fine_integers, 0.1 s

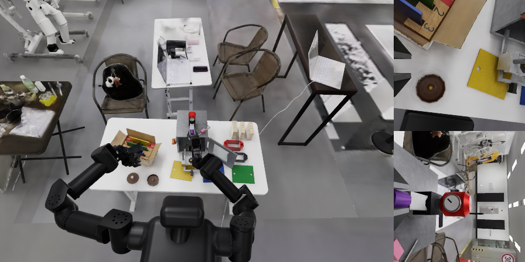R 618 2 266, 96 21 -17, 21 -98 0, 24. L 429 318 183, 13 -38 -91, -96 -27 -2, 19. Camera -106 -48 1380, 56 2 -83, 6 -100 2
61828,183,26551,-22914,-2428,-19315,2415,42920,31795,18346,22808,-17330,5011,1902

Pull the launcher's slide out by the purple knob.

59725,102,26453,-22915,-2427,-19268,1232,41161,30300,15786,23699,-16274,5105,1946
